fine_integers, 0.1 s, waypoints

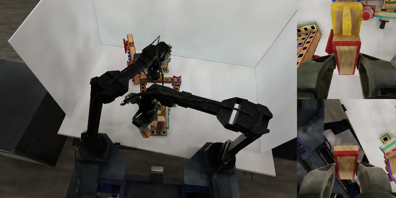R 87 68 243, -30 16 -94, 76 -55 -34, 31. L 372 61 239, -2 28 -96, -100 -4 1, 31. Camera -197 31 996, 50 3 -87, 7 -100 1
8665,6813,24299,-25245,-13016,2845,3111,37222,6146,23858,-21212,20313,3108,3133

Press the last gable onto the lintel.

10092,900,28299,-26210,-11334,3036,0,37022,6131,23258,-21165,20375,3156,0
